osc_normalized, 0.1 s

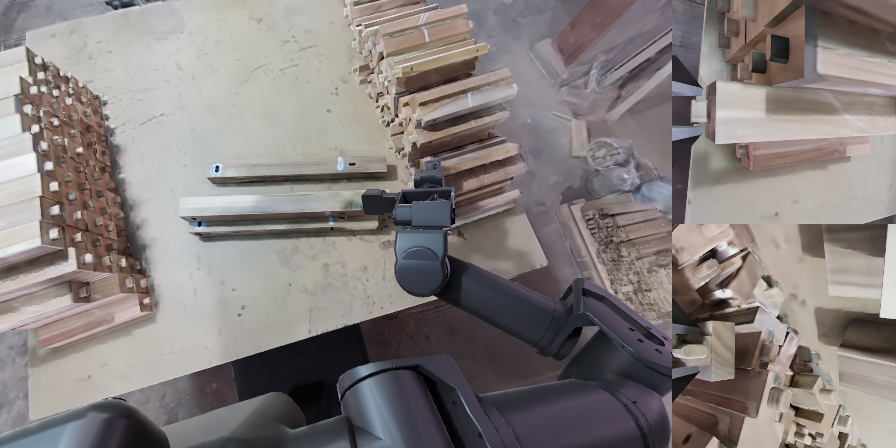R 358 -501 111, 55 -54 -63, 76 1 65, 22. L 289 526 118, 4 -57 -82, -100 -6 0, 24. Camera 149 -201 725, 24 -8 -97, -27 -96 1

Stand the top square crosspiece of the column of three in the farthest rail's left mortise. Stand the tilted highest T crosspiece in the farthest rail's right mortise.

[0.001, 0.001, 0.021, 0.000, 0.000, 0.000, 1.00, -0.002, 0.000, 0.000, 0.000, 0.000, 0.000, -0.09]
